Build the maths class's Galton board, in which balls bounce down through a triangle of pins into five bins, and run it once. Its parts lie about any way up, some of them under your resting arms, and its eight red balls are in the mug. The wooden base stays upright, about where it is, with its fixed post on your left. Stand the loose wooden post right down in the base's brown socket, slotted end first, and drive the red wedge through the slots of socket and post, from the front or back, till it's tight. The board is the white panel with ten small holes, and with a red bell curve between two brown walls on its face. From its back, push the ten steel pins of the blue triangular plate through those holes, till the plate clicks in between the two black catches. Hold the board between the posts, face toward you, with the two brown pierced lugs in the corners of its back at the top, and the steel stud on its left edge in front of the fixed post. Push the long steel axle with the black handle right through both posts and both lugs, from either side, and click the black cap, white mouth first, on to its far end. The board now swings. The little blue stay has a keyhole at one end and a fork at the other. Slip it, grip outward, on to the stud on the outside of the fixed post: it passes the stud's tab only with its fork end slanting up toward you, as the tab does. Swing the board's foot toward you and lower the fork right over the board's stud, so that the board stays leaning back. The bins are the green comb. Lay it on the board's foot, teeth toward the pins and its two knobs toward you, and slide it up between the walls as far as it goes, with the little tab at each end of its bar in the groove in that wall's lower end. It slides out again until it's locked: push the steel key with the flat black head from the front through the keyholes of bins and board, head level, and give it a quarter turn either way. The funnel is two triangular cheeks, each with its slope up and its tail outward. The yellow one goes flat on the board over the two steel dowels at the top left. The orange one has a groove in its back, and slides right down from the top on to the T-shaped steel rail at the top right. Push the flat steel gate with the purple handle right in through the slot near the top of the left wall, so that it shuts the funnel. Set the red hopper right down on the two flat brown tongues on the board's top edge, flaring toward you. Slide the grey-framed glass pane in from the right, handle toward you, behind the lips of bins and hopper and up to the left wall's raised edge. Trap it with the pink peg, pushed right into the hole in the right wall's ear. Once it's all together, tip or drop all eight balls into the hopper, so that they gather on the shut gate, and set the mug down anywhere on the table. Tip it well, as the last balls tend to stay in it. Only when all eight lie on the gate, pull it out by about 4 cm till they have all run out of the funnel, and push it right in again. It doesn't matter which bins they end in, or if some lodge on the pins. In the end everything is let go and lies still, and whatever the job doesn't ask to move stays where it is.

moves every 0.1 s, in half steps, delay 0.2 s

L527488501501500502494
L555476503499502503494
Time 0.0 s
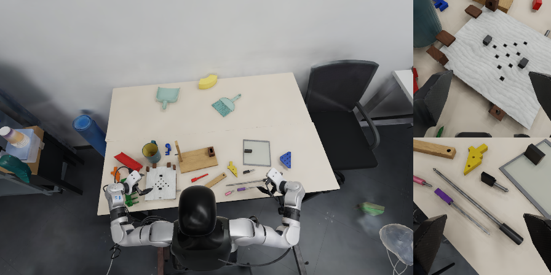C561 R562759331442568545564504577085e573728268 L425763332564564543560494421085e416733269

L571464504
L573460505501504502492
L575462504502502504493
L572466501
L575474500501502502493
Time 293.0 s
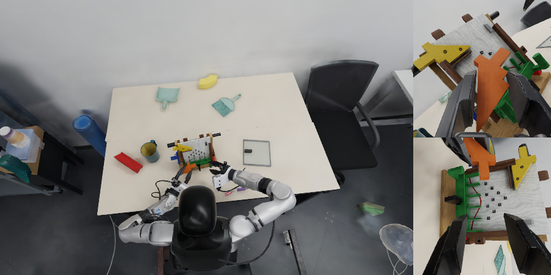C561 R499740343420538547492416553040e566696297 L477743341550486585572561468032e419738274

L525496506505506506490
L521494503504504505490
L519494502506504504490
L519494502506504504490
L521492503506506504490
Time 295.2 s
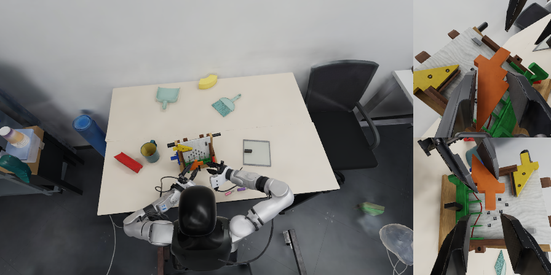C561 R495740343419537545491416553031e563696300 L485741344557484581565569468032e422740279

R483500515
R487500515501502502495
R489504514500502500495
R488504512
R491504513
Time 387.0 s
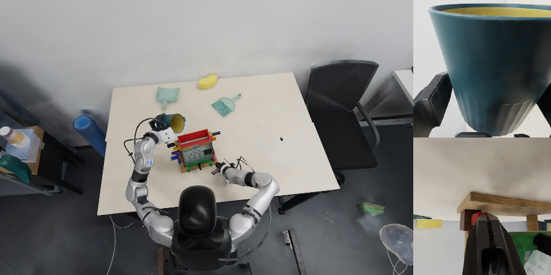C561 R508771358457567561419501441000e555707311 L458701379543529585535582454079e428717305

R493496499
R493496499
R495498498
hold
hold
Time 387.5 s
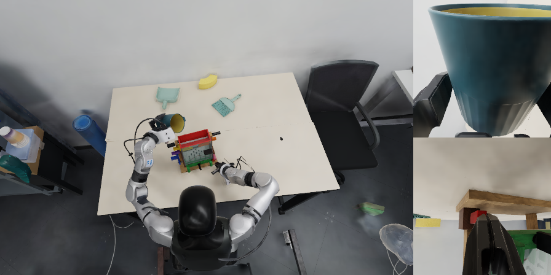C561 R507770358456566561420501441000e555707311 L458701379543529585535582454079e428717305

hold
R499500507
R497502512
R498502514
R499502516
R499502516
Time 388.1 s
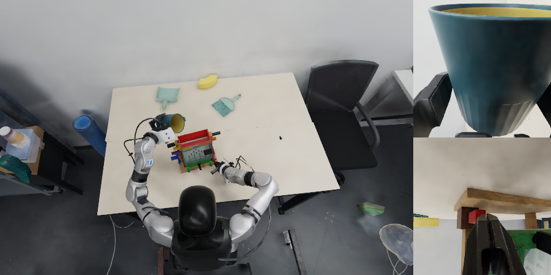C561 R506770360455565561420501439000e554708311 L458701379543529585535582454079e428717305

R499500516
R500500518
R500498513
R500498509
R501494506
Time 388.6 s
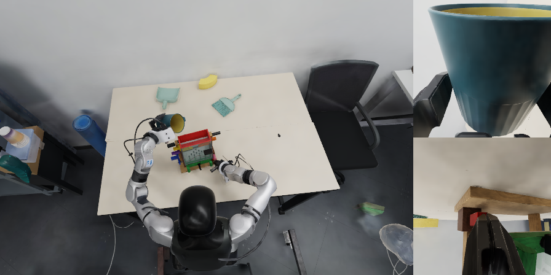C561 R505771362455566559421501439000e553708312 L458701379543529585535582454079e428717305

R501494506
R501494506
R501494506
R501494506
R501494506
R501496506
R500496504
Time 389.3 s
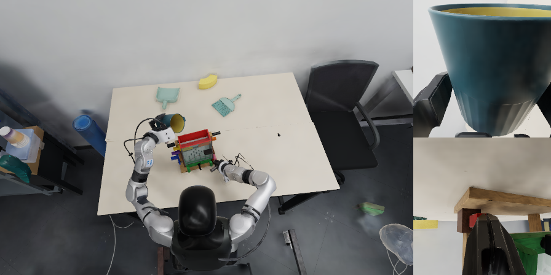C561 R505771362455567559421500439000e553708312 L458701379543529585535582454079e428717305

R500496504
R500496504
R500496504
R500496504
R499496503
R499496503
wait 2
R507494483500502500500 L505498497506498513490
R517488465 L513496494513498527490
R528472451492508497500 L516494492518496538490
R533472438483512493500 L516490492521496539490
R523490445481508493500 L511490495515496526490
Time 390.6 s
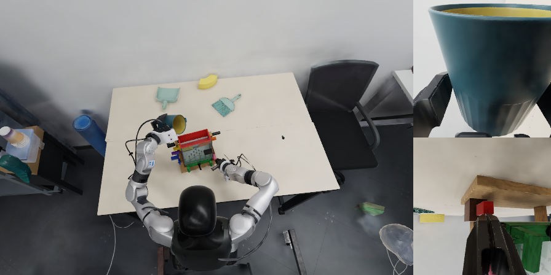C561 R509765362457563565417502444000e556705310 L461702378539530587524588459079e428716305

R521488450477510493500 L509492496515496526490
R523470460477514493500 L511490495516496530490
R520476464480512494500 L508490494515498526490
R513478467478512495500 L506490495513498523490
R515466475477514493500 L505490497513498523490
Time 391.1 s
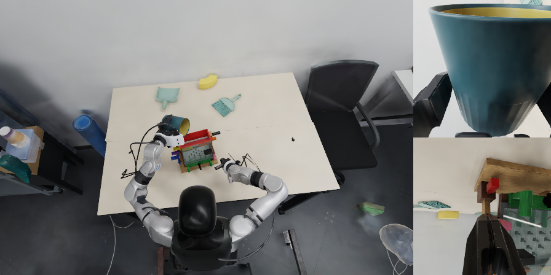C561 R515753357468568566411501455000e560695304 L464701377532528590504595469079e427715305

R514470478480512494500 L504488498511498519490
R516474477477512493500 L501488497510498517490
R519464480477516493500 L499488498510496515490
R515468484480514494500 L499488498509496514490
R509500482483506497500 L500488500509496514490
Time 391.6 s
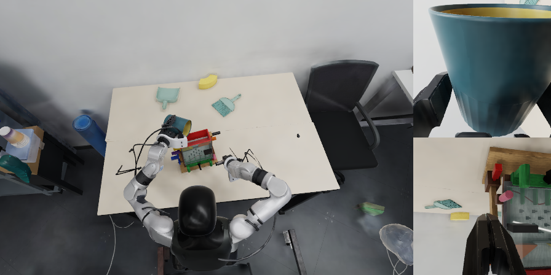C561 R518740356478574564406501466000e561690300 L466700376529526592492596475079e427714305

R506520484488500497500e504510503 L500488500509498518490
R502520486490496498500 L499486498511498519490
R500518487490496498500 L501486497512498521490
R501516488492498497500 L501486497511498519490
R501520488492498497500 L502484499511496519490
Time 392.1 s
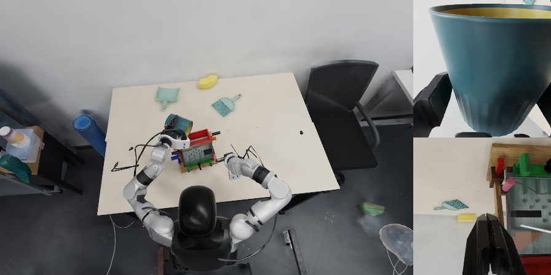C561 R519737356481577561405500470000e560688299 L467698375526525593479596481079e427712306

R501518488493498499500 L501486497511496519490
R500512491 L503486496511496519490
R500506496 L505486496512498521490
R501504497 L505484497514498524490
L509482496516496530490
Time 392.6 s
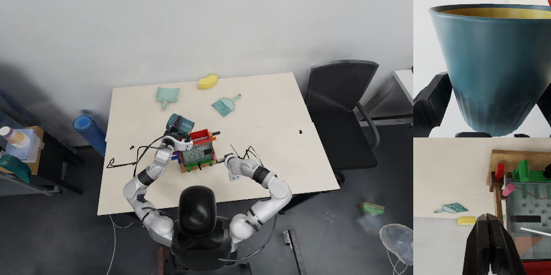C561 R519739354482579559405501470000e560688299 L470697374522522595466593487079e428710306

L513480494519496535490
L514482493519496535490
L514486493515498533490
L511488495513498527490
L511490495514498524490
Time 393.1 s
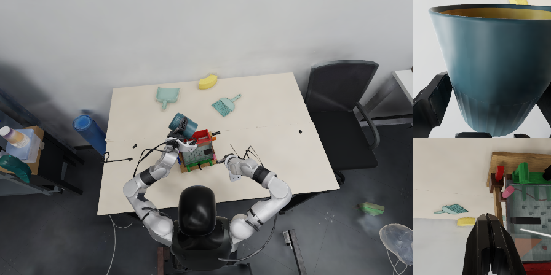C561 R519740354482579559405501470000e560688300 L473694372518515597444583497079e429707307

L509490496513496523490
L511488495513496523490
L507488497511498519490
L502490499508498512490
L498492501504498505490
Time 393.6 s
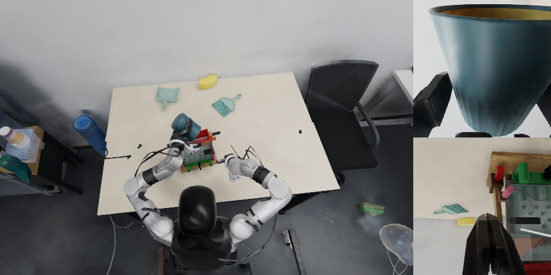C561 R519740354482579559405501470000e560688300 L476692371515511598430572503079e430705307

L495490503
L495492503
L495492503
L496492502
L496496502
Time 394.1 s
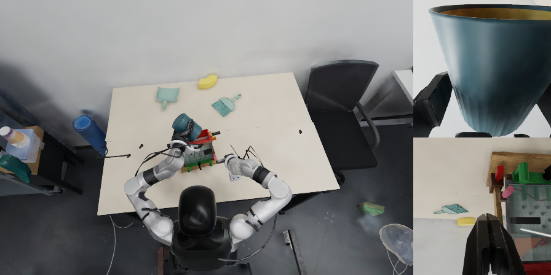C561 R519740354482579559405501470000e560688300 L476692371515510598428570504079e430705307

L498496501
hold
hold
hold
hold
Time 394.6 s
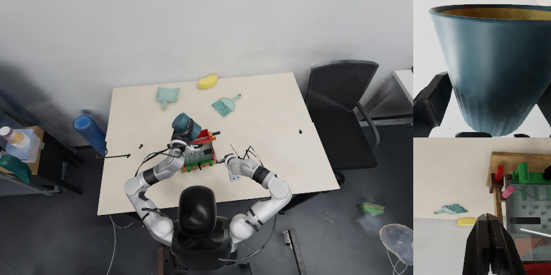C561 R519740354482579559405501470000e560688299 L476692371515509599429570504079e430705307

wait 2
L486500498497498484490
L471500496493496468490
L461504492488496457490
L463502491488496457490
L462500489490496456490
L464502490490496456490
L462504489487496455490
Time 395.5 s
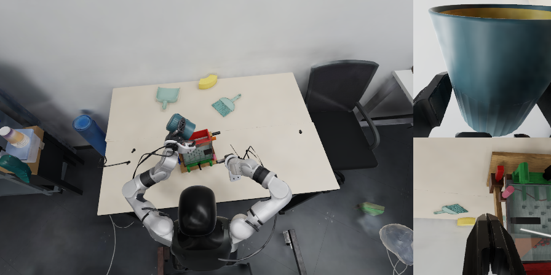C561 R519740354482579559405501470000e560688299 L468691370513511599451587497079e427709305

L462502489487496455490
L459506488490496456490
L459510488490496456490
L456518488490496456490
L454520487491494458490
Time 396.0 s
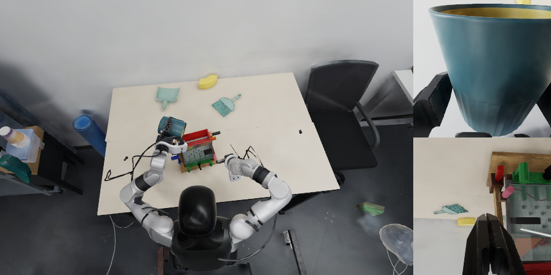C561 R519740354482579559405501470000e560688299 L459693368513515598484598487079e424713302

L450528484493494457490
L450532484493494457490
L447540481494494459490
L449542480496496460490
L468530484498498472490
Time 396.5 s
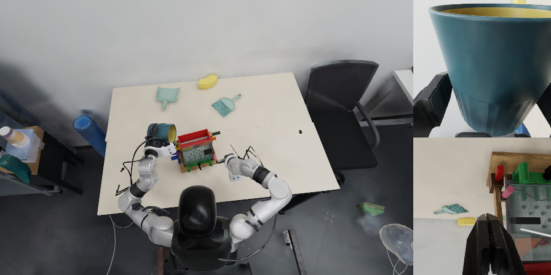C561 R519740354482579559405501470000e560688299 L447701366511518598518596480079e421722296

L471526485501498473490
L465536483500498471490
L469542486498500477490
L472536487500500476490
L470546488499500470490
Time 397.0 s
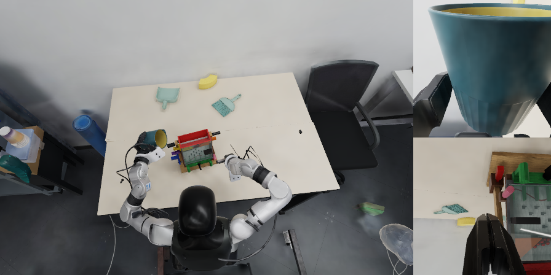C561 R519740354482579559405501470000e560688299 L436711363510519598544587478079e420733288

L480542490495500476490
L483538493497502475490
L484548494497502470490
L484570494495502461490
L487568495496504460490
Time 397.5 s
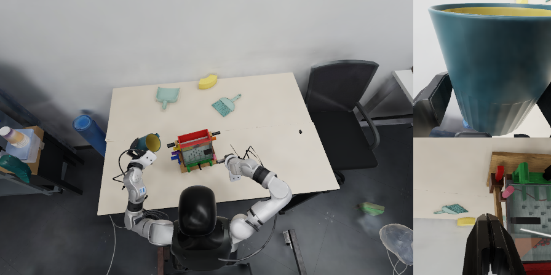C561 R519740354482579559405501470000e560688299 L428721361511519598564574479079e424741282

L495566498496506460490
L500566500496506460490
L505566502496506460490
L507568501496506460490
L507566501496508460490
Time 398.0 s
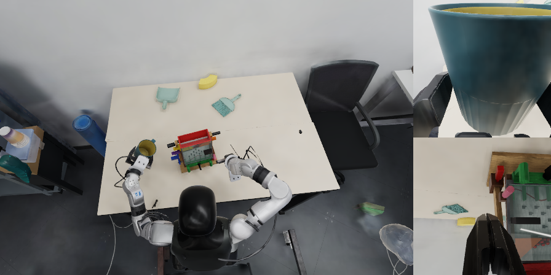C561 R519740354482579559405501470000e560688299 L424735361514519597584550478079e430749278

L508566503498508459490
L508564503498508459490
L510562502500506458490
L512532501503506474490
L512528503504506480490
